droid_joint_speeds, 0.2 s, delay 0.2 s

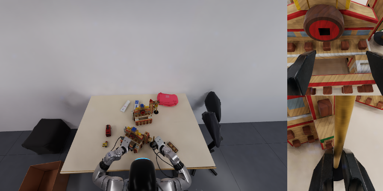R joints -27 -48 7 -29 52 56 9, 310 -85 81, 64 58 -50, 67 -74 0, 9. L joints -30 48 -2 -40 -83 66 30, 292 85 118, 73 -47 -49, -53 -85 1, 66. Camera -61 -8 1004, 70 1 -72, 2 -100 1

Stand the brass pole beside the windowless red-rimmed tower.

[0.03, 0.00, 0.11, 0.13, -0.18, -0.19, 0.16, 1.00, 0.01, 0.02, 0.01, -0.01, 0.03, 0.00, -0.05, 0.18]
